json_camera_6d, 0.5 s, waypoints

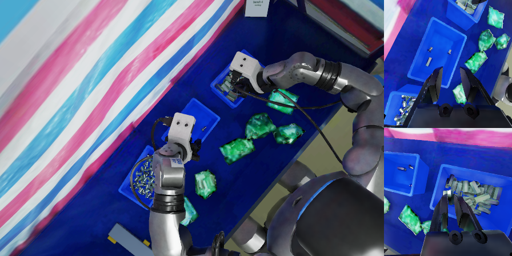R 121 -111 851, -55 7 83, 43 -83 36, 11. L 2 31 800, 35 -25 91, 93 24 -29, 32. Camera 890, 0 -14 -99
{"right": {"position": [0.121, -0.111, 0.851], "rotation": [-0.719, -0.551, -0.423, 0.428, -0.831, 0.356], "gripper": 0.011}, "left": {"position": [0.002, 0.031, 0.800], "rotation": [0.143, -0.939, -0.311, 0.927, 0.237, -0.290], "gripper": 0.032}}

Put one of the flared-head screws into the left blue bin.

{"right": {"position": [0.121, -0.115, 0.847], "rotation": [-0.709, -0.555, -0.435, 0.431, -0.829, 0.356], "gripper": 0.030}, "left": {"position": [0.027, -0.002, 0.816], "rotation": [0.482, -0.846, -0.229, 0.805, 0.530, -0.266], "gripper": 0.025}}
